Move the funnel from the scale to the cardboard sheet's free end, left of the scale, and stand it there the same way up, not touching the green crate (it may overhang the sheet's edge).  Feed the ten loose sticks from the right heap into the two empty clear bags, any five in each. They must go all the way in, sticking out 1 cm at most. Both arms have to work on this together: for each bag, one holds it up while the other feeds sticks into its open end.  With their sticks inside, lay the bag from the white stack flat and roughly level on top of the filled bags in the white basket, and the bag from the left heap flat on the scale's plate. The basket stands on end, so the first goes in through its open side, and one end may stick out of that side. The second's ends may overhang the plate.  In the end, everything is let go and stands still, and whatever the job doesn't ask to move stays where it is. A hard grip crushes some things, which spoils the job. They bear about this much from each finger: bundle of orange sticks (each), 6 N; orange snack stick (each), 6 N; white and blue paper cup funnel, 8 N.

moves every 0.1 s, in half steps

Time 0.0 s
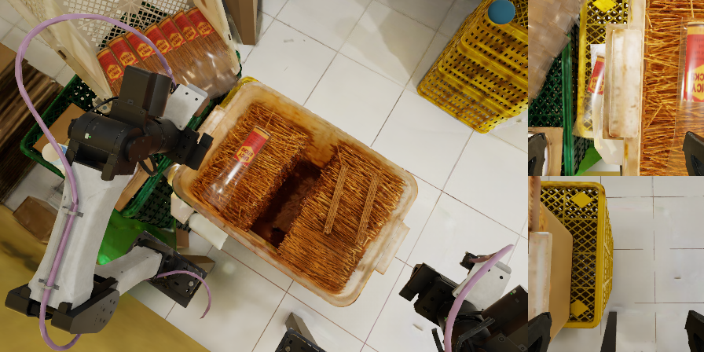C576 R576658240525587542586500448090 L459660311522590537586500448090

L473502500504492501500
L446504501506482500500
L423504502511474501500
L416496502515474499500
L418496501516476499500
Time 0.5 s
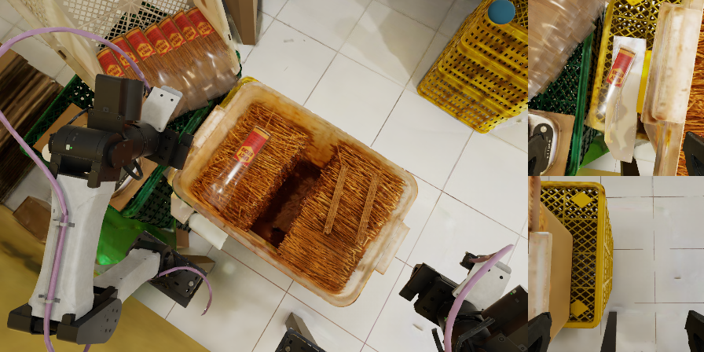C576 R576658240525587542586500448090 L446662311516589543592502462090

L419498503517478501500
L425504503516480499500
L427506503516482499500
L427510503516480499479
L425510503519478500479
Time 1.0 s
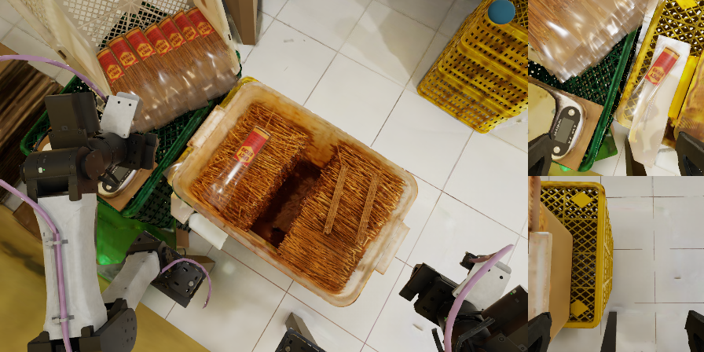C576 R576658240525587542586500448090 L428666310506586550598504482075

L427514503521478500488
L425514503521478500500
L426516505521478501500
L427514507523478501500
L425516508523478501500
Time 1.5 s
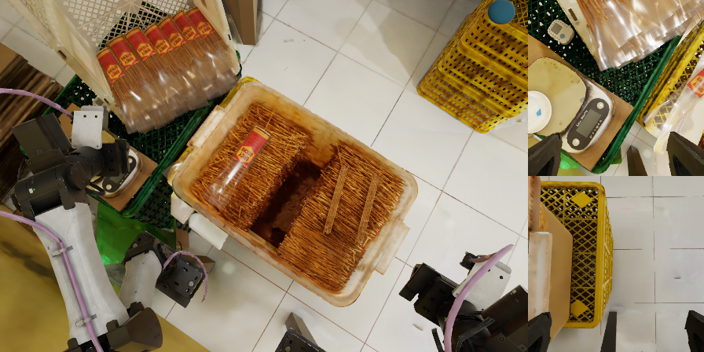C576 R576658240525587542586500448090 L412673307494582556600505504069

L425514508524478503500
L423512510524480503500
L423512510523480505500
L421510511523478505500
L420512511523478505500
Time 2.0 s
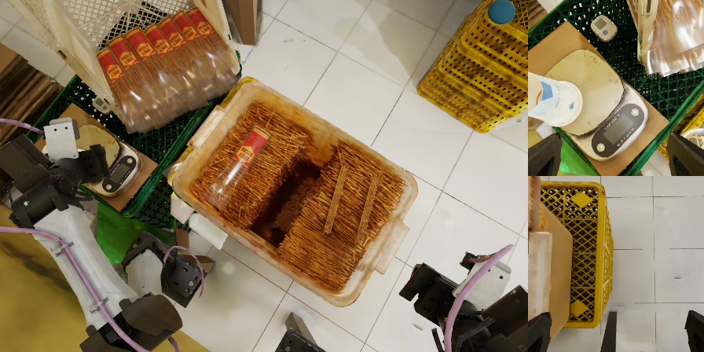C576 R576658240525587542586500448090 L396679305482577561597504524069

L417516510523478505500
L415518509523476505500
L441504513518486505500
L445498513518486505500
L447496513518486505500
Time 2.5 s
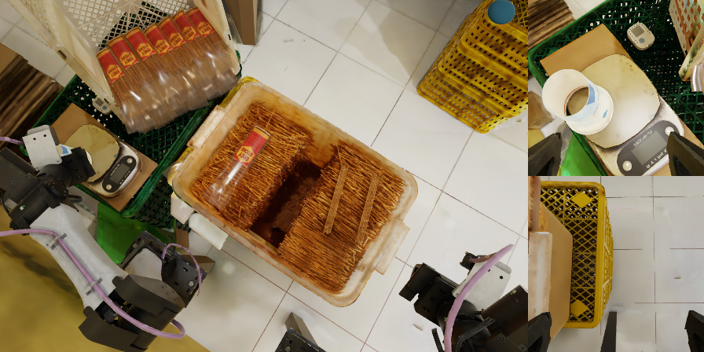C576 R576658240525587542586500448090 L383685305472573563593503537069

L446504507518484503500
L460502507513488502500
L467498509513490502500
L470494510513492502500
L468500506513490500500
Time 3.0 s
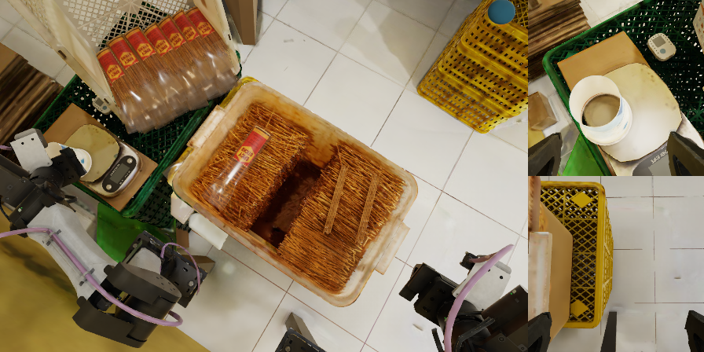C576 R576658240525587542586500448090 L375687305466570563589502545069

L472502505511492501500
L477500505511492501500
L478496505509494501500
L478496505509494501500
L476498504509494501500
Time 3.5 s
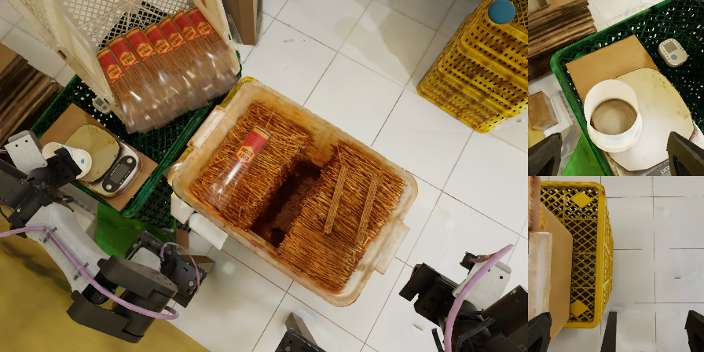C576 R576658240525587542586500448090 L372688304463568563587501549069

L482498504508494499500
L489496504506496500500
L493494504506498500500
L495496504
L495496504
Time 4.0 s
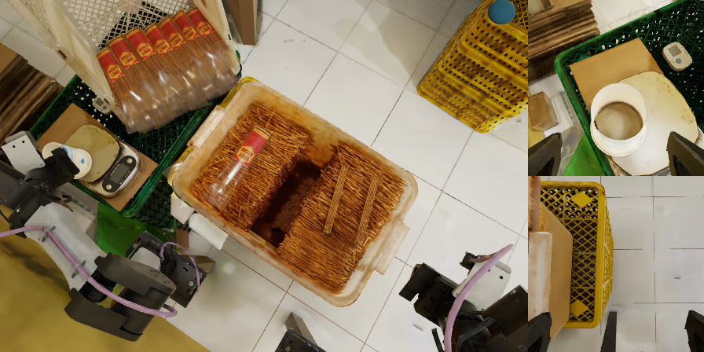C576 R576658240525587542586500448090 L370689305462567564586501551069

L497496503
L497496503
hold
hold
hold
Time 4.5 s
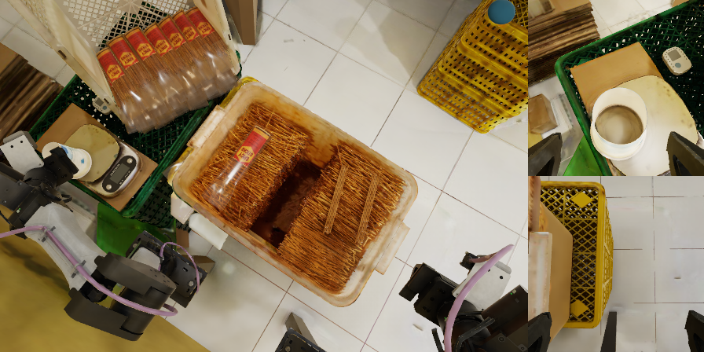C576 R576658240525587542586500448090 L370688305462566565586500551069

hold
L492514520511500507500
L483528539521500514500
L479538551529500518500
L473526559535500522500
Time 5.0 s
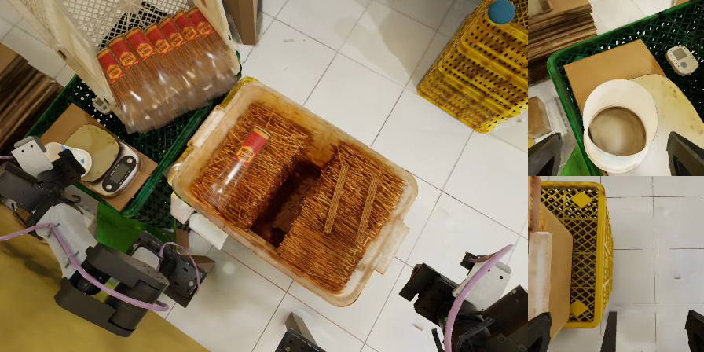C576 R576658240525587542586500448090 L369698307460562568585498552069

L473504553531502524500
L476494542524502522500
L482478529519502519500
L490478522513502515500
L497480516507502510500
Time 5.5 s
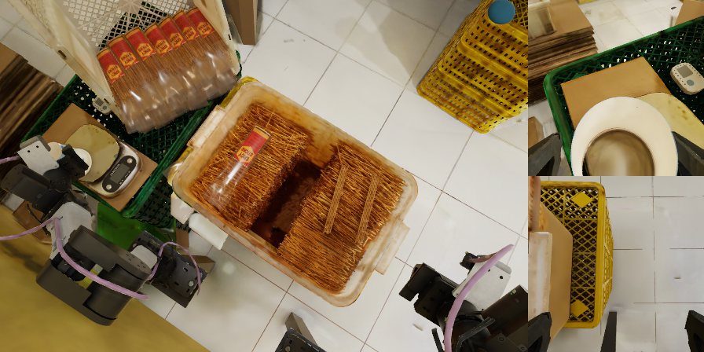C576 R576658240525587542586500448090 L366701312455551574585499552069

L500486513504502507500
L501492510
L503494510
L505498509
L502498506
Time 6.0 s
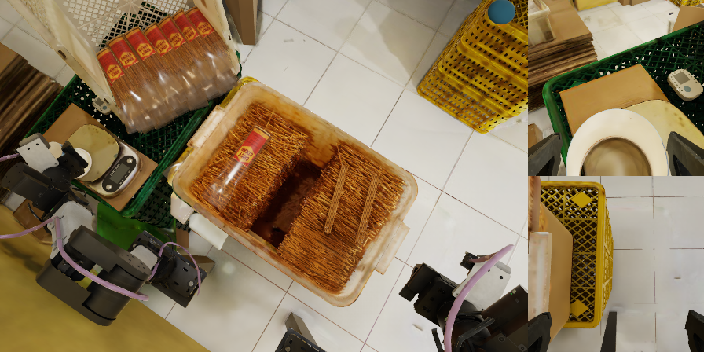C576 R576658240525587542586500448090 L366699313455549575586499551069

hold
hold
L497498499500500500488
L500496500500500500488
L497474503500500500493
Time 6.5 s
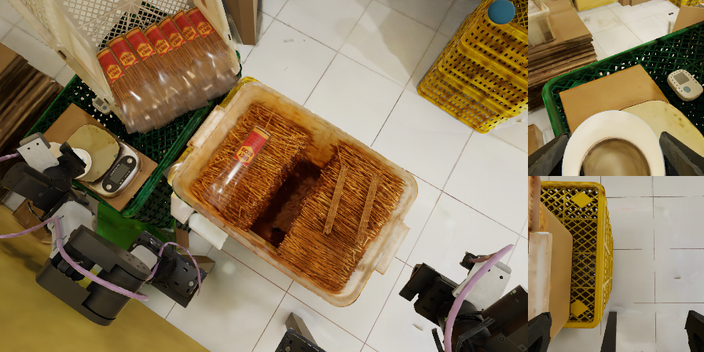C576 R576658240525587542586500448090 L366699313455549575586500551058

L496454506
L481448525
L468448544
L458468560
L453494563
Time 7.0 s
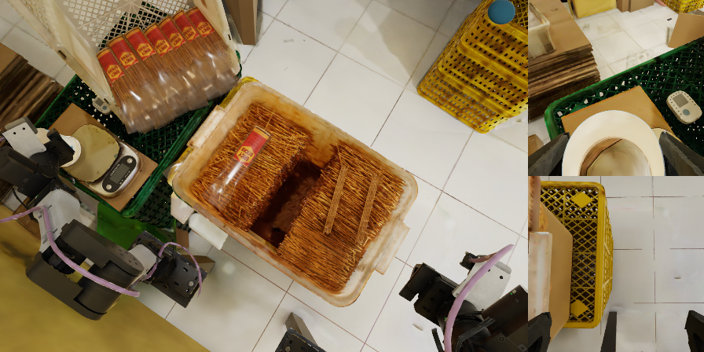C576 R576658240525587542586500448090 L361693321456548576586500550057

L451502562
L447492563
L444480567
L443476571504498505500
L444486568504498505500
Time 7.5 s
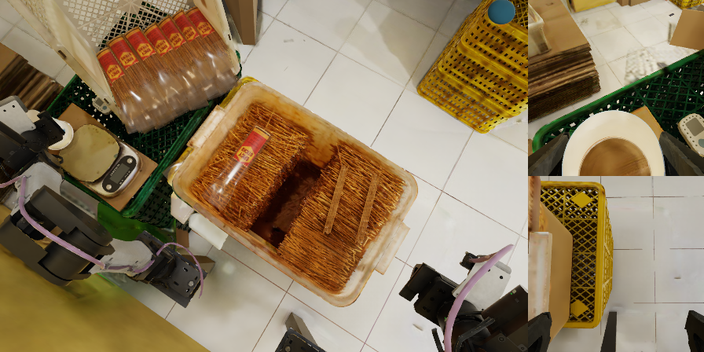C576 R576658240525587542586500448090 L352695334457551575586499550057

L448498565504498505500
L465498543
L476512524
L483516514503498503500
L485522513506498504500
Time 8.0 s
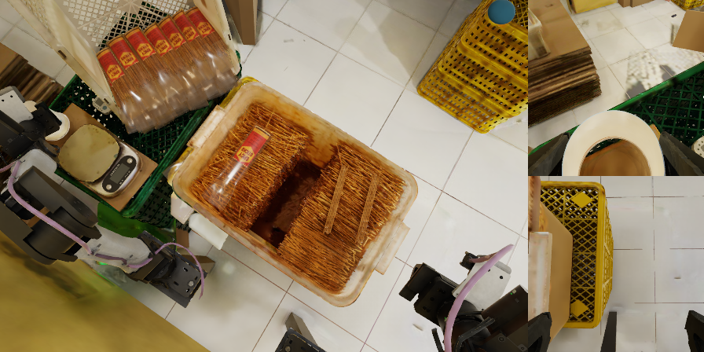C576 R576658240525587542586500448090 L347699340456551574586500551057

L489520510
L494518506
L495516504
L497520503
L498522501
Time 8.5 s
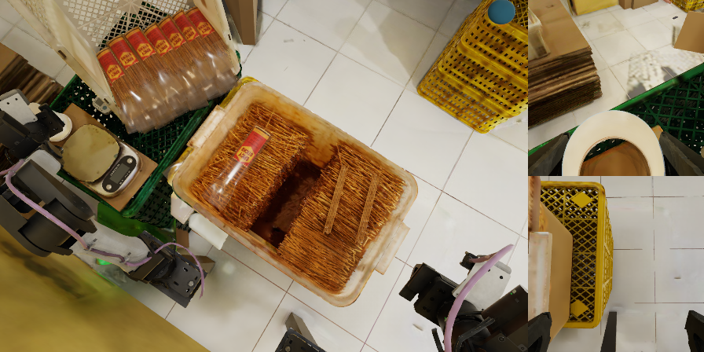C576 R576658240525587542586500448090 L346704341456549575586500551057

L498516501
L498512501
L498514501
L498520501
L500518500
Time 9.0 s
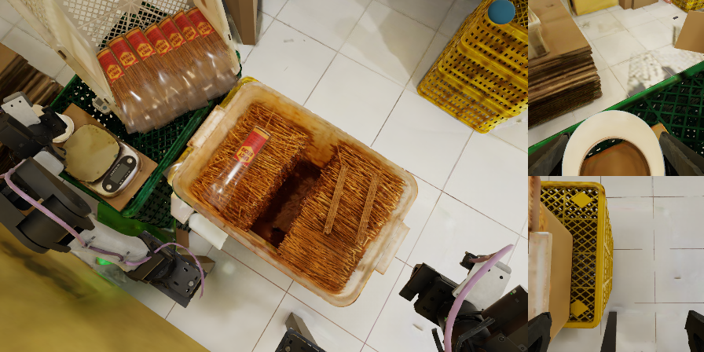C576 R576658240525587542586500448090 L346707342455549575586500551057

L498512501
L500506500
L500506500
L500506500
L500506500
L500506500
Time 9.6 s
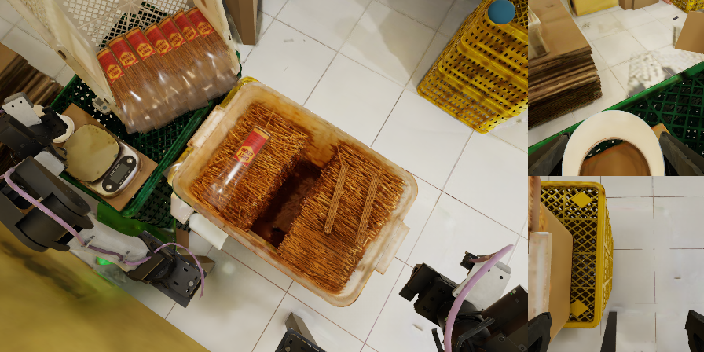C576 R576658240525587542586500448090 L346708342455548575586500551057

L499506498
L499506498
L501504497
L501504497
L501504497
L501504497
L501504497
L501504497
L501504497
L501504497
L501504497
L501504497
L501504497
L501504497
L501504497
L501504497
hold
L502504499
L502504499
L502504499
hold
R474506511505496496460 L511494482497500499515
